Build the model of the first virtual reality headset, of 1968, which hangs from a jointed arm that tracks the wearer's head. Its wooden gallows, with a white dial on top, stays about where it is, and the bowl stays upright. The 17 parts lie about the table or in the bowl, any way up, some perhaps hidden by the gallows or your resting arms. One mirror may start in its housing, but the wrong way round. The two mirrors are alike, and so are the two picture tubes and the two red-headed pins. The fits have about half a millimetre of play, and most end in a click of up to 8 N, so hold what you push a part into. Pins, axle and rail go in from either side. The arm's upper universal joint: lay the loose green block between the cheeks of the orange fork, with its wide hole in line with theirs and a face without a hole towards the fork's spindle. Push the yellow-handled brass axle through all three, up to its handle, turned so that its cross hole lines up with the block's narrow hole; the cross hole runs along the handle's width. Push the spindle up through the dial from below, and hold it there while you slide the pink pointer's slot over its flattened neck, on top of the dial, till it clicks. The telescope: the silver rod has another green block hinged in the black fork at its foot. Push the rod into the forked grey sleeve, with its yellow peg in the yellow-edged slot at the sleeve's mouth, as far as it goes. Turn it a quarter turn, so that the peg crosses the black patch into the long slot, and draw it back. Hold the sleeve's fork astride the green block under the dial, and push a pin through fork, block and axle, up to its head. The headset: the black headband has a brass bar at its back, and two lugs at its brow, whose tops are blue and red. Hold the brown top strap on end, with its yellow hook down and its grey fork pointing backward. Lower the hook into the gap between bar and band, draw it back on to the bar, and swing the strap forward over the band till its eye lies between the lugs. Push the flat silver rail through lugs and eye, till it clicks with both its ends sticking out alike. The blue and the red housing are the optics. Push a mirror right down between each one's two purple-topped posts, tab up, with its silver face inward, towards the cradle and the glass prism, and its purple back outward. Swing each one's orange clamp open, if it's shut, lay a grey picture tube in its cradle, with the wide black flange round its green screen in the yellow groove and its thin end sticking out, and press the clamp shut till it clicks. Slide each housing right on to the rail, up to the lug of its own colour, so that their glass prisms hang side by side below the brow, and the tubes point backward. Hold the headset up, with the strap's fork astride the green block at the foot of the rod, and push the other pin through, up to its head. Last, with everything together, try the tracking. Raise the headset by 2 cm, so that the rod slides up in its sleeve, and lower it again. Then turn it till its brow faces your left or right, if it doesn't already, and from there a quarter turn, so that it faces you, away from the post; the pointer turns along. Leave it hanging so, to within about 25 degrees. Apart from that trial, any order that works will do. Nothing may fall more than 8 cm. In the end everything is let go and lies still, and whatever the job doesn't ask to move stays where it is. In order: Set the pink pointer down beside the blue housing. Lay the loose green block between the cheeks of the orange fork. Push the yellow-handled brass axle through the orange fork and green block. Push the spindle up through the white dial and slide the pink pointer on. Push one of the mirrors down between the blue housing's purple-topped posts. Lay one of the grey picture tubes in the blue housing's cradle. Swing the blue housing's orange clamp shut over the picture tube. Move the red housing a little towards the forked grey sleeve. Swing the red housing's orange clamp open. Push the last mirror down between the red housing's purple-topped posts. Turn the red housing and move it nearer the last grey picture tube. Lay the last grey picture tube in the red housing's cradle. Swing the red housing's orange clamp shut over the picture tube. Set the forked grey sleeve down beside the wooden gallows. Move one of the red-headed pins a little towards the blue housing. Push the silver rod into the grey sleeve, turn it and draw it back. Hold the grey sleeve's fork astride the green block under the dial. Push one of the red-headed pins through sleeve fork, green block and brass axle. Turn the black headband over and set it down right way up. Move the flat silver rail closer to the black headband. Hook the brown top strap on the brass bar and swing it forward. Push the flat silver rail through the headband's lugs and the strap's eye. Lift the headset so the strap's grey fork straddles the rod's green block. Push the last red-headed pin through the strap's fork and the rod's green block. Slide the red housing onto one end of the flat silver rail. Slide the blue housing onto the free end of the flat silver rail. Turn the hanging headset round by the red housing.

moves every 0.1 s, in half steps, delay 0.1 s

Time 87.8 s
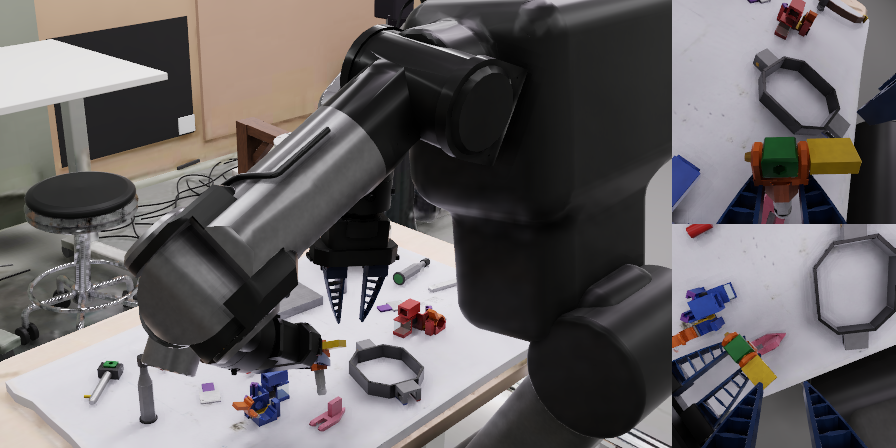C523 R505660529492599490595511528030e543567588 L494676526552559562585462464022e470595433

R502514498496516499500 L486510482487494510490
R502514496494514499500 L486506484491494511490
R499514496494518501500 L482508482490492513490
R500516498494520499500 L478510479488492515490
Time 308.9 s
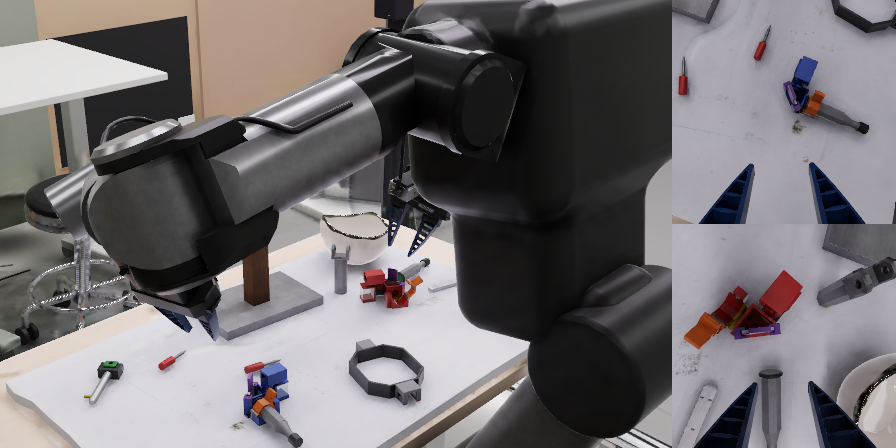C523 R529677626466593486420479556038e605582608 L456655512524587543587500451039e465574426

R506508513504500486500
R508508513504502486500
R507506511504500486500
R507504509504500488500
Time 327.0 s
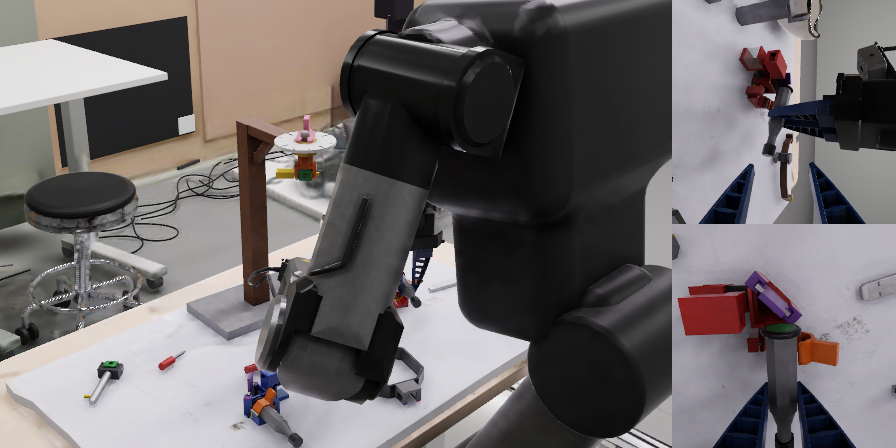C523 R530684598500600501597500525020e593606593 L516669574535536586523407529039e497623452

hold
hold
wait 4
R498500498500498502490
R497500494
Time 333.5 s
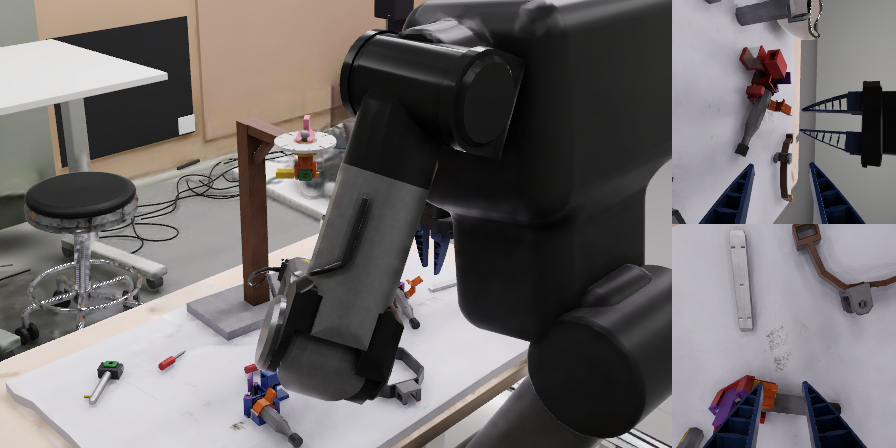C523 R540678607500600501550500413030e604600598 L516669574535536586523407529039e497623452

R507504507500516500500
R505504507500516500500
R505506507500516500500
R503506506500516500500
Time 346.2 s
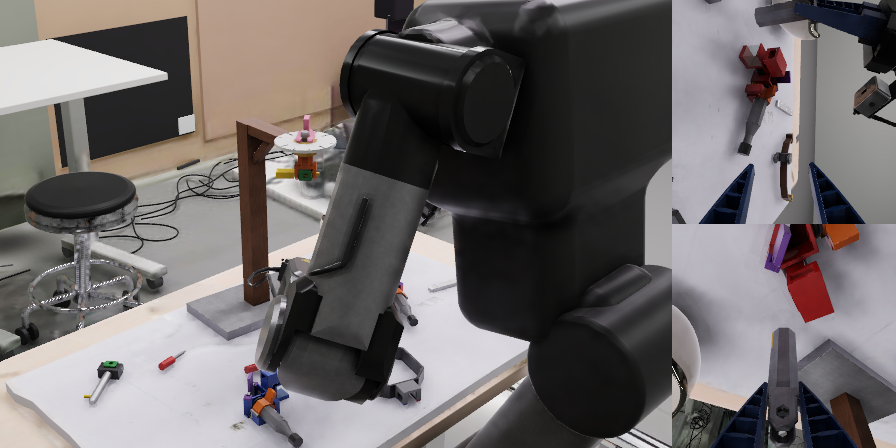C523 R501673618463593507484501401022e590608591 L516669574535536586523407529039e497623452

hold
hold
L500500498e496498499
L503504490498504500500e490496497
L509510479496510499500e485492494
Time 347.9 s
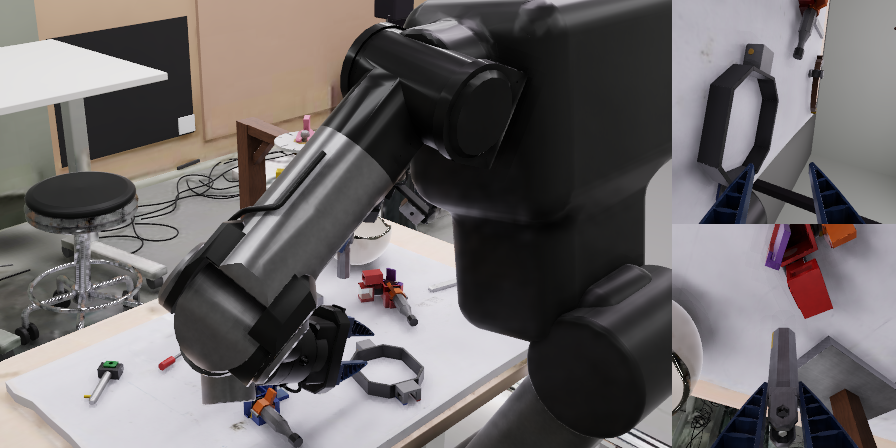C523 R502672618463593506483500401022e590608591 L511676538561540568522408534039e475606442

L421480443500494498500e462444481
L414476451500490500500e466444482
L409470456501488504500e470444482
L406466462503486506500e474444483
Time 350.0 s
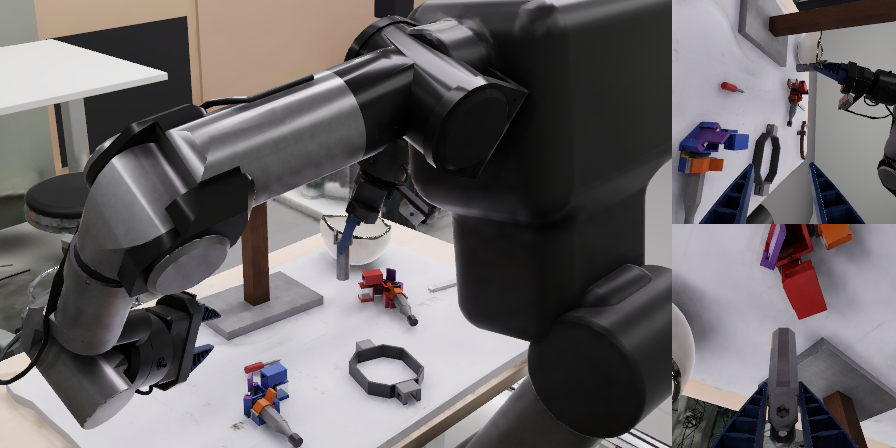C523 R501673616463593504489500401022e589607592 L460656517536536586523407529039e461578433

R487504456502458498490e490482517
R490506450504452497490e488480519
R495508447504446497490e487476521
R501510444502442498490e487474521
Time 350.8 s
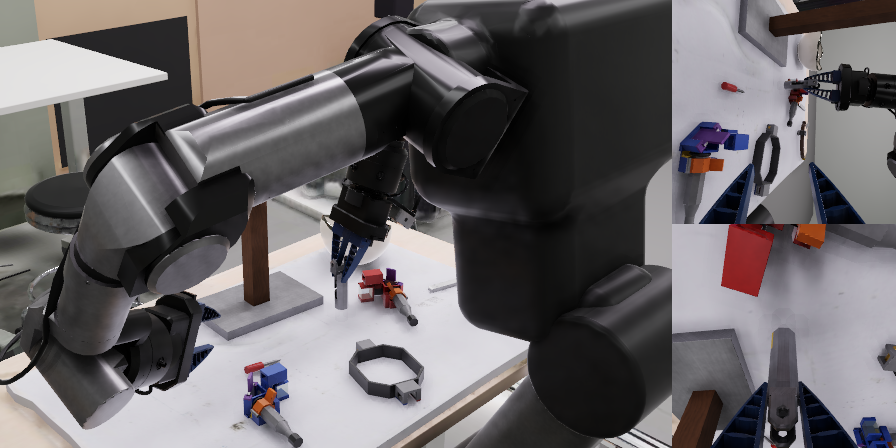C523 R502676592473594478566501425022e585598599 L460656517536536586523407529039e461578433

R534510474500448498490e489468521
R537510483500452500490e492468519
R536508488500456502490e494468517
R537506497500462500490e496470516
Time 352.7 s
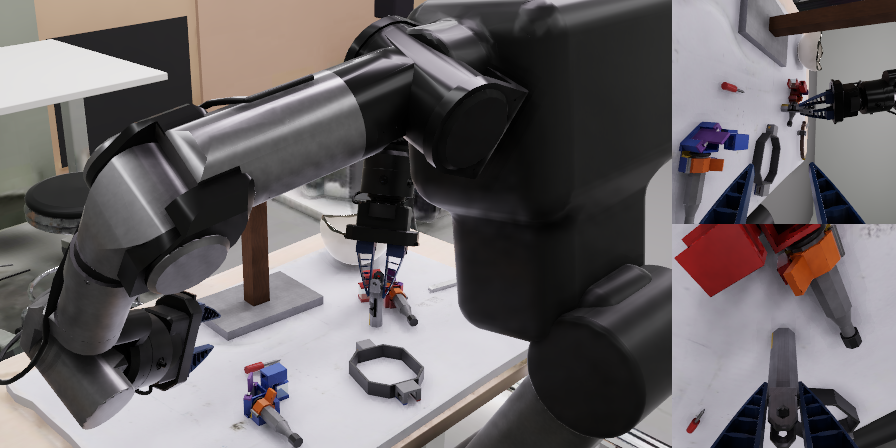C523 R516680586489593464597502476022e582587605 L460656517536536586523407529039e461577433

R500504498
hold
hold
R500500500
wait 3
R500500500500500500514 L500488500
R500500500500500500512 L500476500
R500500500500500500510 L502468502
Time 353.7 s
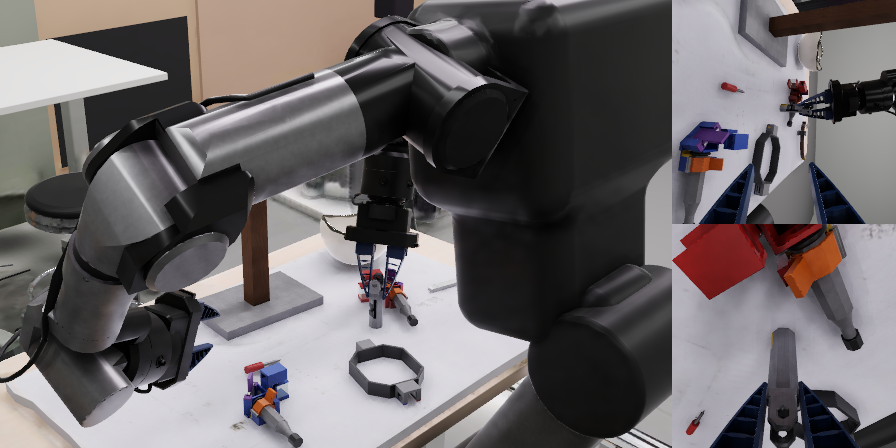C523 R516680586489593464597502476033e582587605 L460654516535537586523407530039e461575432

L501466504
L502468502
L500470502
L500472502
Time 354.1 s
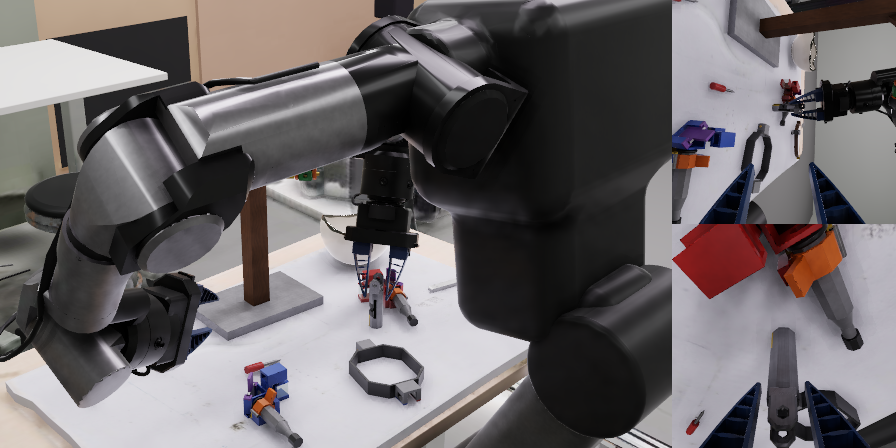C523 R516680586489593464597502476033e582587605 L460648516535537586523407530039e461571430

L501482504
R501492504 L502494502
R501486506 L502498502
R501482508
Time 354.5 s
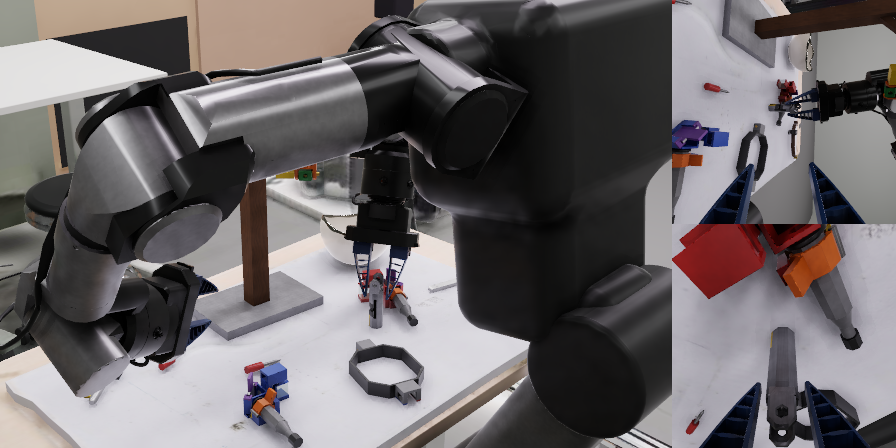C523 R516680586489593464597502476033e582587605 L460646516535537586523407530039e461569430

R499480508
R499480508
R499482508
R499484508
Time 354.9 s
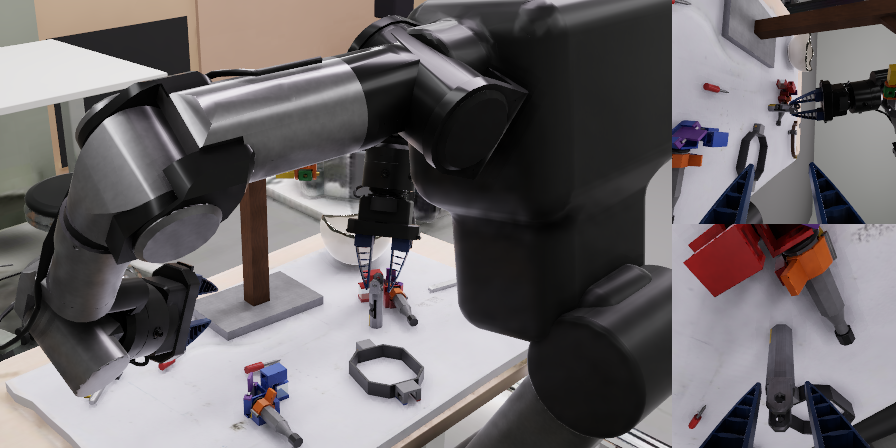C523 R517677588489593464597502476033e583585606 L460646516535536586523407530039e461569430

R499486506
R499486506
R497486506
R497486506
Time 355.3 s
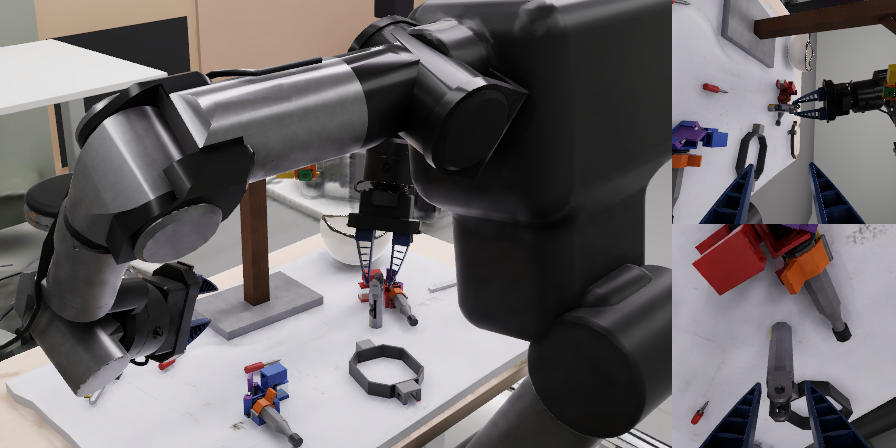C523 R517675589489593464597502476033e583584607 L460646517535536586523407530039e461569430

R498486504
R499488506
R499488506
R499486506
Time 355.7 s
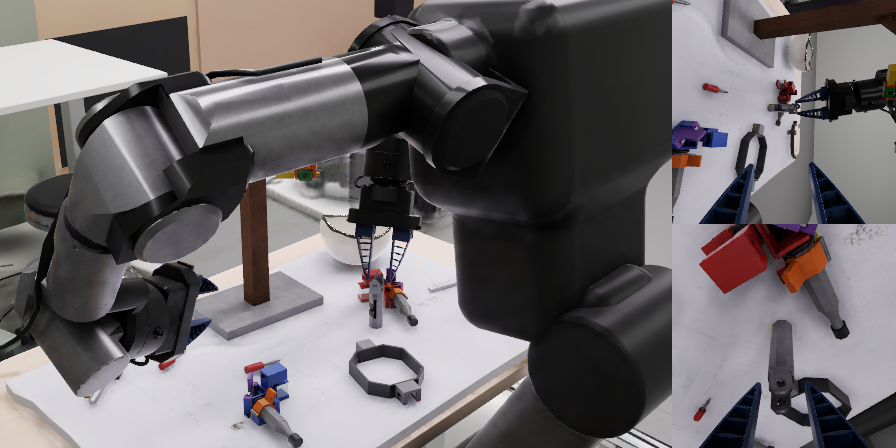C523 R517673589489593464597502476033e584583607 L460646517535536586523407530039e461569430

R499486506
R499486506
R498488504
R498492504
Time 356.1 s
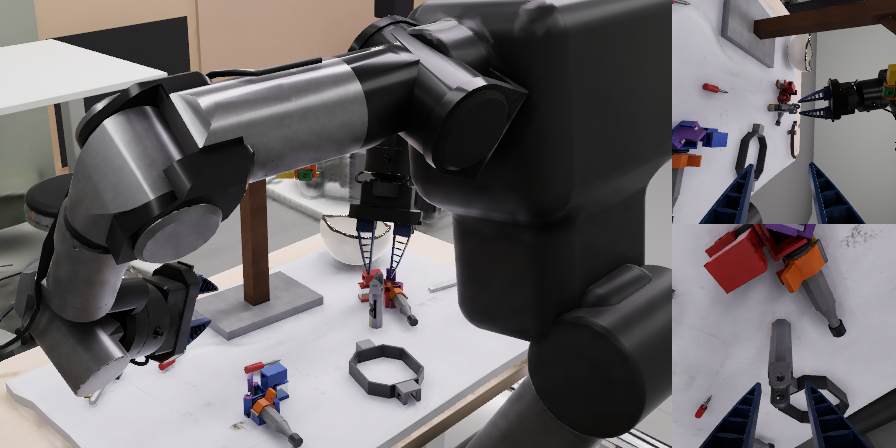C523 R517671590489593464597502476033e584582608 L460646517535536586523407530039e461569430

R498494502
R498496502
R498496502
R498496502
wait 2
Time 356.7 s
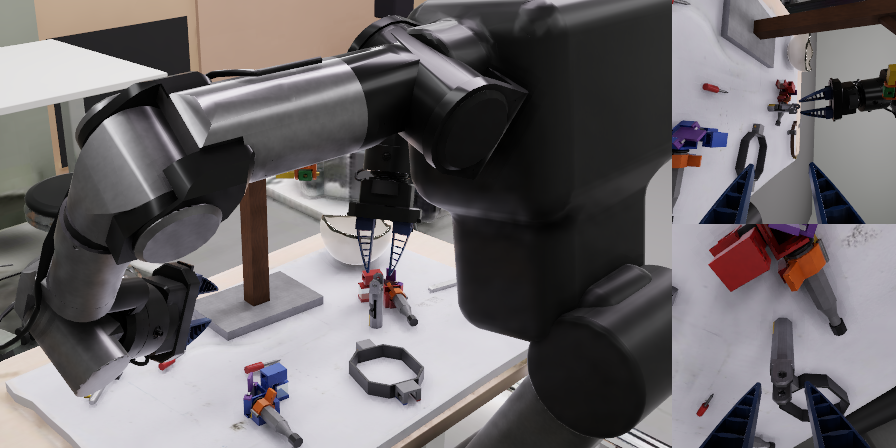C523 R517671590489593464597502476033e584582608 L460646517536536586523407529039e461569430

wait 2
L502502500500502502500e500500502
L508510503498506504500e497504506
L515522506497512508500e495510511
L519534507495518511500e492516517
L521544509492522515500e491520525
L521550511492526519500e488522531
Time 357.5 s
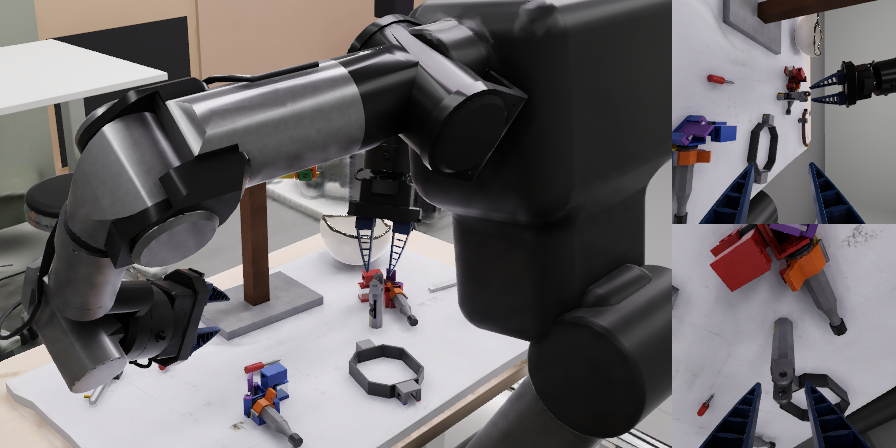C523 R517671590489593464597502476033e584582608 L464652518543542580534411530039e459572434

L521558513491530523500e487524539
L516564514490534527500e486524545
L510566517490538531500e485524551
L499566520489538535500e485522557
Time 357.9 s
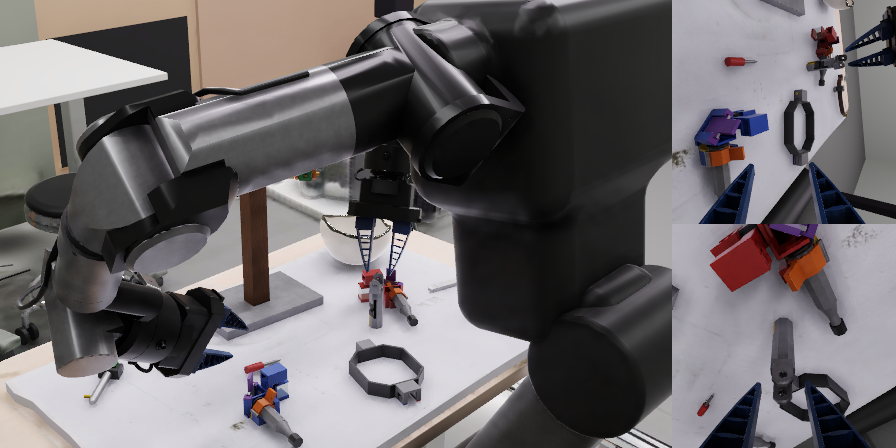C523 R517671590489593464597502476033e584582608 L468664520551555567553419526039e457576441

L489566525491540539500e486518561
L476562527491540541500e487514567
L464556532492540543500e489510569
L451550538494540548500e491504571
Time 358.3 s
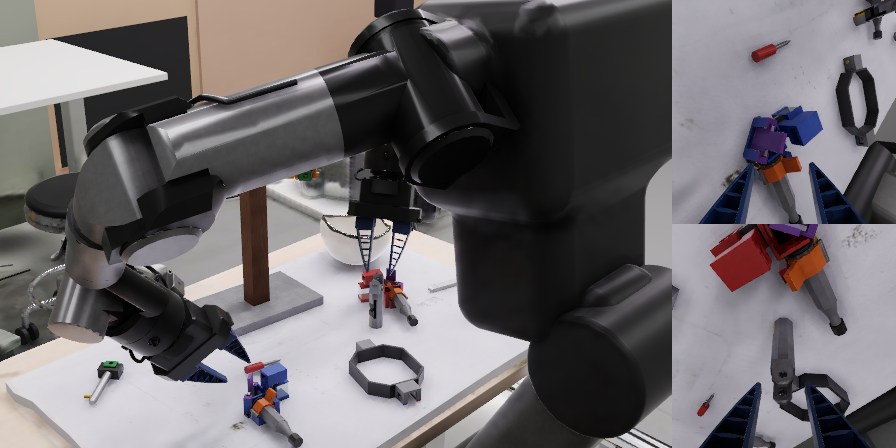C523 R517671590489593464597502476033e584582608 L464679525548575545582443509039e454580455

L444540545494538548500e493502572
L437528550496538548500e495498570
L430516558498536548500e499494568
L430506560498534546500e502492565
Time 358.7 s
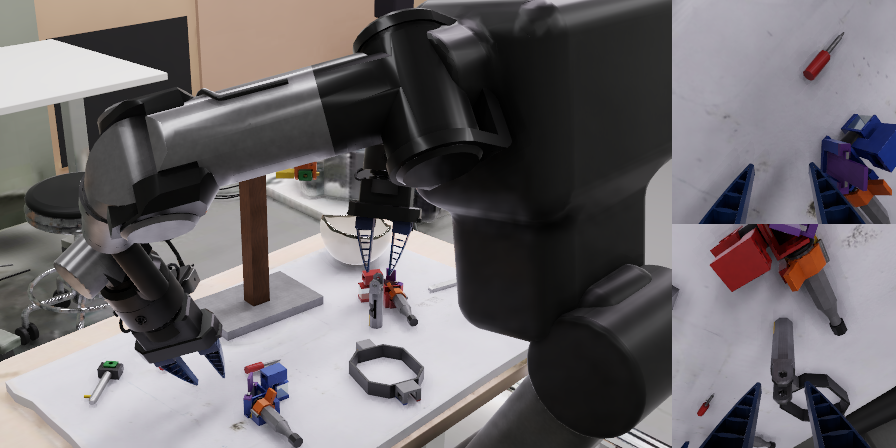C523 R517671590489593464597502476033e584582608 L453685533532589533595470489039e453580467

L432496562501530542500e503490559
L436490558501526538500e503488553
L445484553502524533500e504488545
L456484547501520526500e505490537
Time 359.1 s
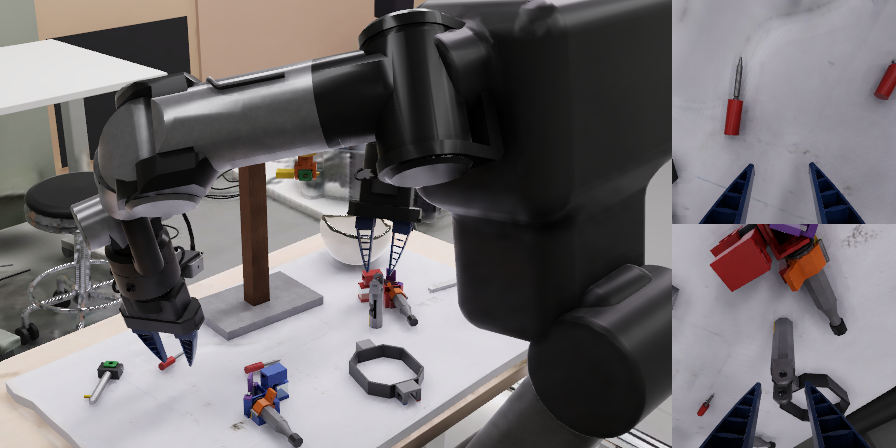C523 R517671590489593464597502476033e584582608 L439684546509596528594501467039e454578479

L465486534501514520500e505492527
L479490520500508512500e502494514
L489496507499502506500e501498504
L496500501
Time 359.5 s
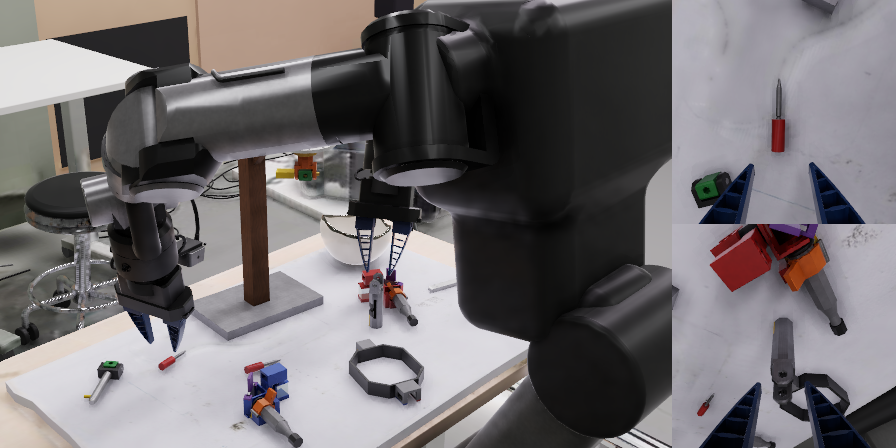C523 R517671590489593464597502476033e584582608 L434682551502596528591509461039e454577483

hold
hold
hold
L500510502500500500484
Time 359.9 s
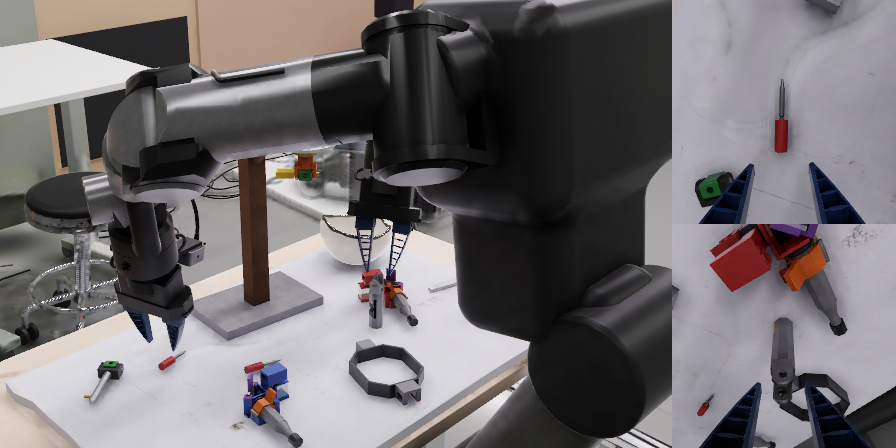C523 R517671590489593464597502476033e584582608 L434682551501596528591510461039e455578484

L499518504500500500484
L501520506500500500491
L499518504
L499516504
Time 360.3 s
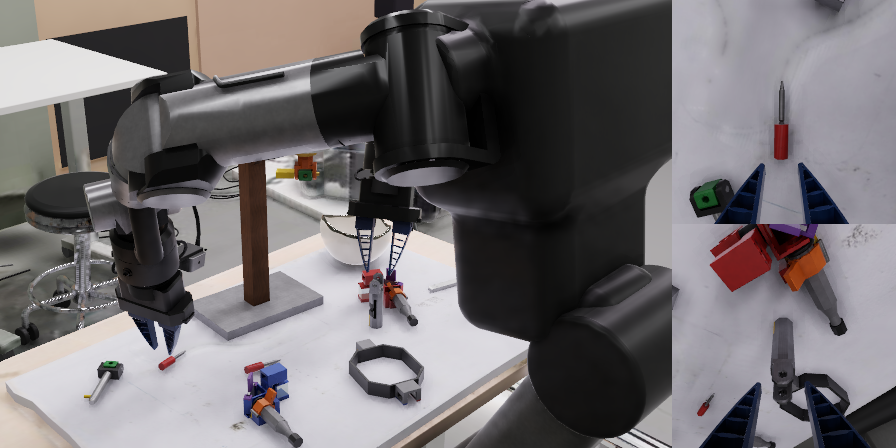C523 R517671590489593464597502476033e584582608 L434685552501596528591510460024e456580485

L499514504
L499512504
L499512504
L499512504
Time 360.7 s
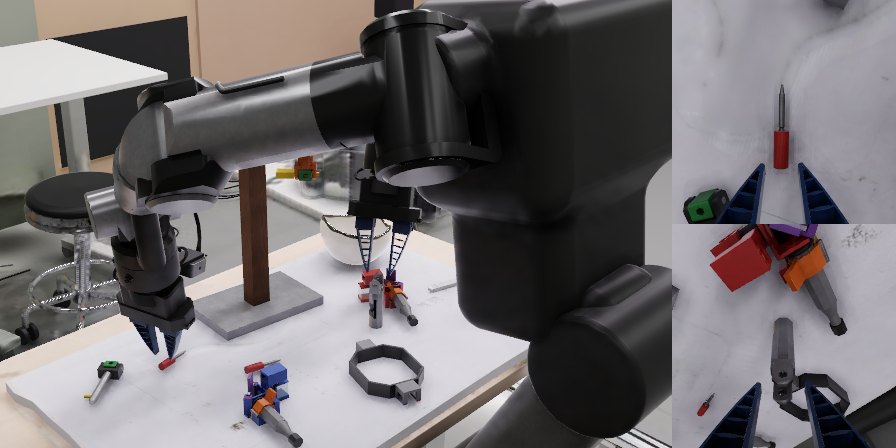C523 R517671590489593464597502476033e584582608 L434688553501596528591510460024e457582487

L499510504
L500510502
L500510502
L500510502
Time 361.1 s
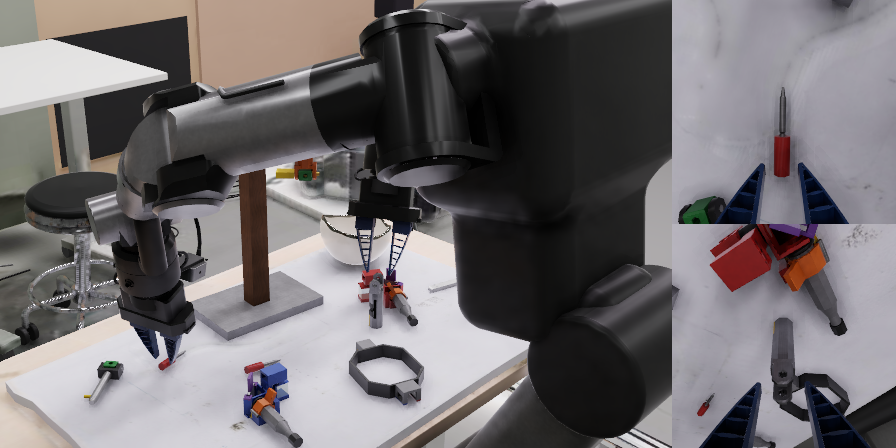C523 R517671590489593464597502476033e584582608 L434690553501596528591510460024e459584489

L500508502
L500508502
L499508504
L499510504
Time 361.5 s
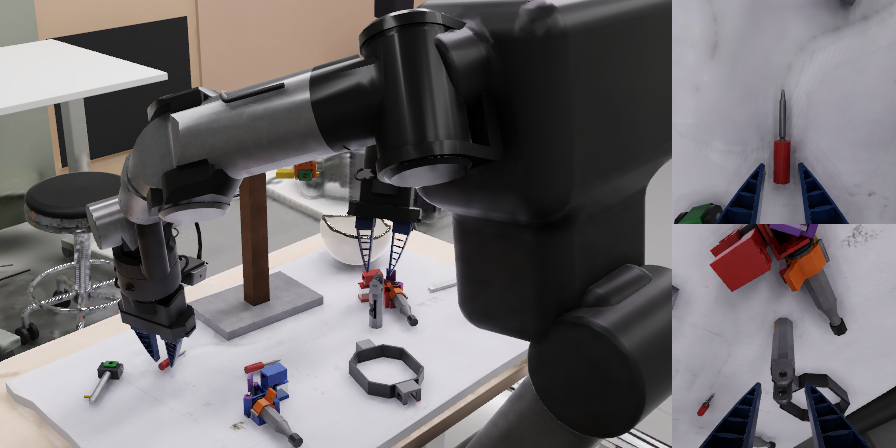C523 R517671590489593464597502476033e584582608 L434692554501596528591510460024e460586490

L502510502
L502508500
L500504500500500500477
L498502500500500500477
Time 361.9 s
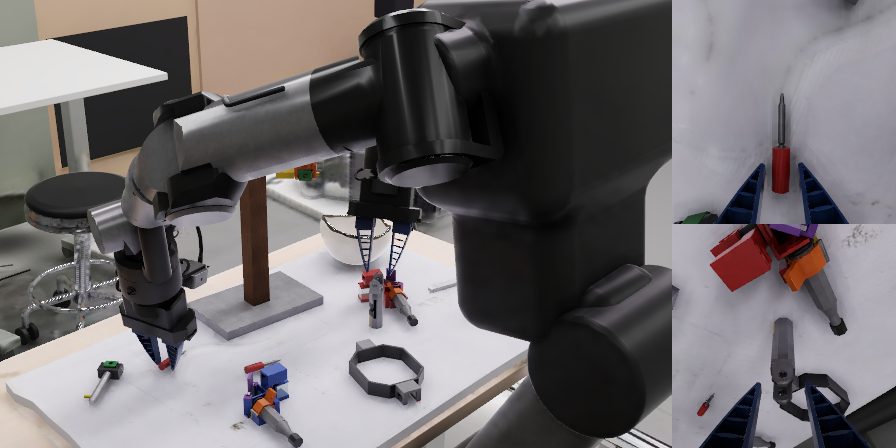C523 R517671590489593464597502476033e584582608 L434693554501596528591510460018e461587491

L500500500500500500489
L500500500500500500490
L500500500500500500490
hold
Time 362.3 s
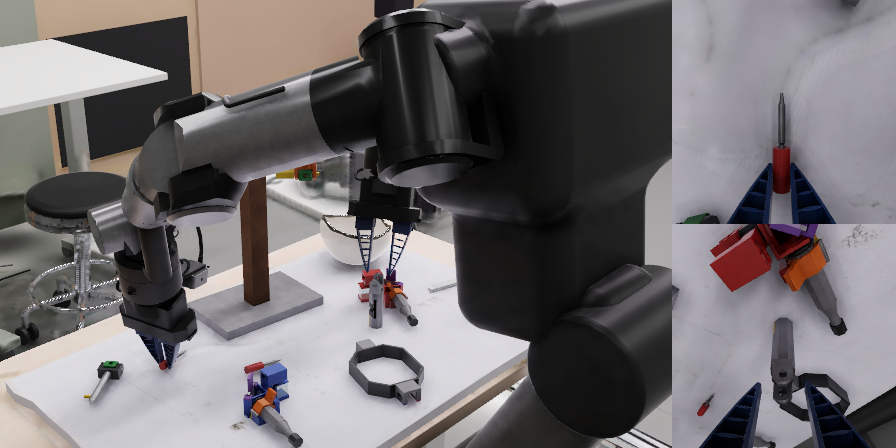C523 R517671590489593464597502476033e584582608 L434694555501596528591510460011e460586490

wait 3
L499468494
L499436490
L495450495
L500484502
hold
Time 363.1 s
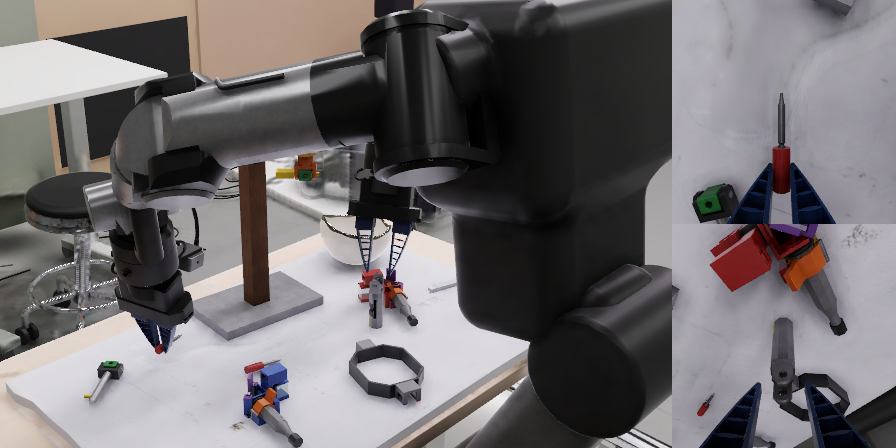C523 R517671590489593464597502476033e584582608 L434686553501596528592510461011e456580487

hold
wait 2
L514510488499494494490e500510486
L540530459498480486490e499532458
L550542438496470481490e501546432
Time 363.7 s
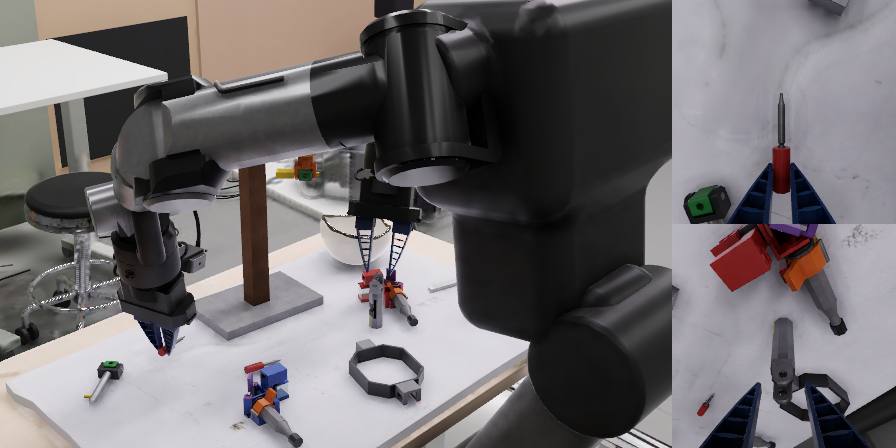C523 R517671590489593464597502476033e584582608 L437688550503596527594506467011e457583484

L535530444496474485490e503538442
L515510478499488494490e504518472
hold
hold
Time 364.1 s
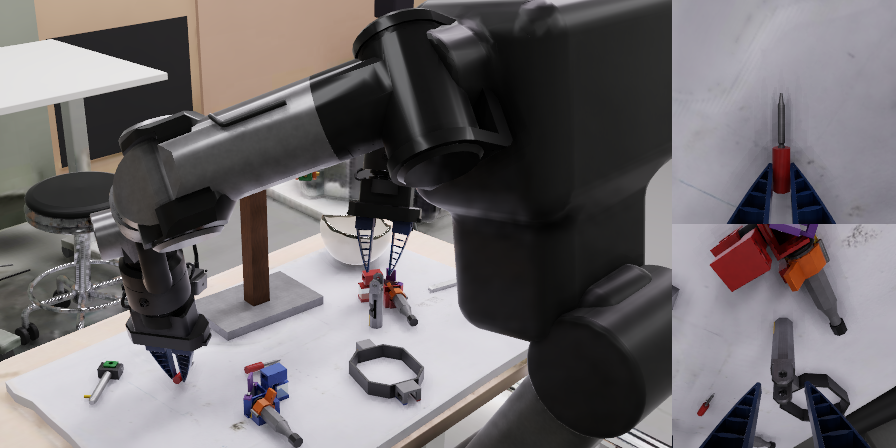C523 R517671590489593464597502476033e584582608 L441692543506596526597500477011e457588476

hold
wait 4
L500504500
L500508500
L498508500
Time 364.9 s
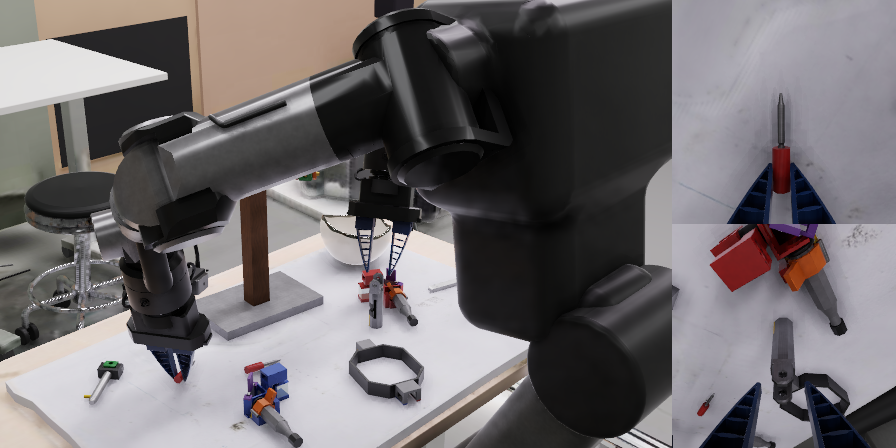C523 R517671590489593464597502476033e584582608 L442693543507596526597500477011e457588476

L498508500
L498506500
hold
hold
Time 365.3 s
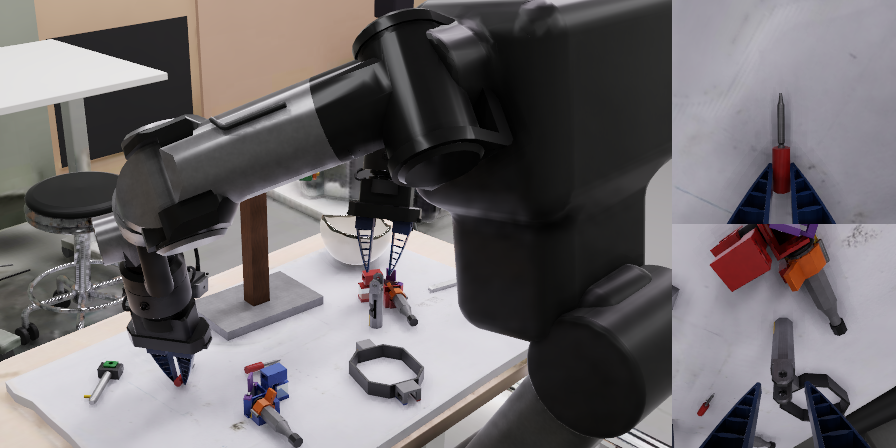C523 R517671590489593464597502476033e586582608 L442694543506596526597500477011e457589476

hold
R504496499506492513507 L500500500500498500514
R506494497511484526507 L500500498500498500512
R511496495508486519500 L499490496500502500510
R511500495505492511500 L497478492500504502500
